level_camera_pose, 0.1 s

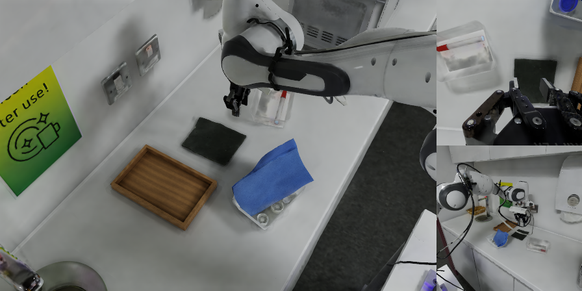R 56 798 717, 2 100 0, -49 1 -87, 40. Camera 940, 0 80 60, 100 0 0
R514700429502600500451501413040

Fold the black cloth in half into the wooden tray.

R506712438500600499452500412040
